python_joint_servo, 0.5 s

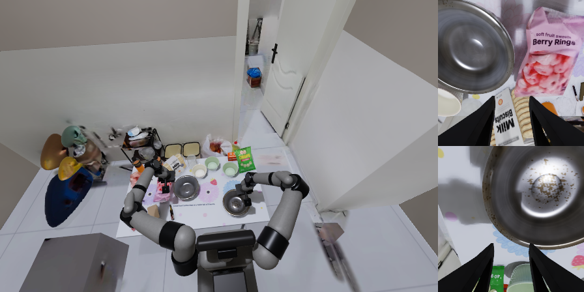R joints -98 36 -118 -96 -37 -24 -31, 360 -161 112, 13 -5 -99, -5 100 -6, 39. L joints -61 54 -54 -77 -70 -69 -31, 469 316 163, 13 1 -99, -1 100 1, 38. Camera -105 17 1197, 63 -4 -78, -10 -99 -3
right.servo_j([-1.704, 0.630, -2.056, -1.670, -0.652, -0.423, -0.540])
right.gripper.move(0.039)
left.servo_j([-1.065, 0.945, -0.951, -1.344, -1.230, -1.197, -0.543])
left.gripper.move(0.038)

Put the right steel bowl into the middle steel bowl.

right.servo_j([-1.791, 0.750, -2.183, -1.761, -0.674, -0.398, -0.419])
right.gripper.move(0.040)
left.gripper.move(0.040)
